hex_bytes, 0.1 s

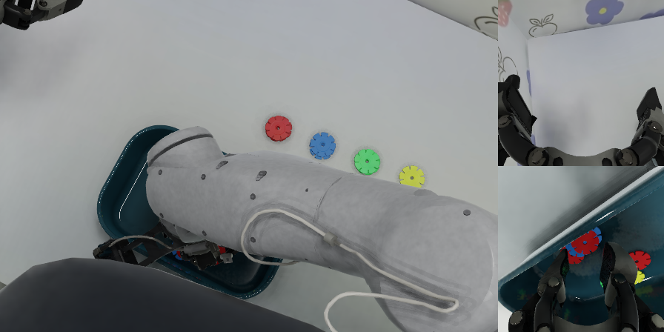R -77 1002 85, -10 98 -17, -45 10 89, 38. L -236 794 380, 48 58 66, 80 3 -60, 121. Camera 1037, 0 98 18, 100 0 0

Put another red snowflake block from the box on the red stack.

8007FD81B801807805B01800800800800800800000
